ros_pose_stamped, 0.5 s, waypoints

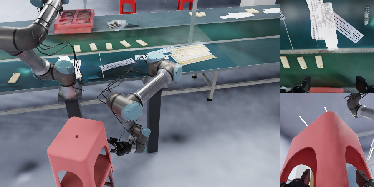R -373 86 -175, -25 79 56, 95 32 -2, 88. L 377 362 429, 48 -1 -88, 1 100 0, 87. Camera -1386 65 1016, 78 -15 -61, -19 -98 0
right_pose: {position: {x: -0.3728, y: 0.0857, z: -0.1746}, orientation: {x: -0.279, y: -0.375, z: -0.512, w: 0.720}}
right_gripper: {position: 0.0876}
left_pose: {position: {x: 0.3765, y: 0.3615, z: 0.4290}, orientation: {x: 0.006, y: 0.968, z: -0.003, w: 0.250}}
left_gripper: {position: 0.0870}

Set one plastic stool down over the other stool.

right_pose: {position: {x: -0.3682, y: 0.0720, z: -0.1850}, orientation: {x: -0.280, y: -0.377, z: -0.512, w: 0.719}}
right_gripper: {position: 0.0875}
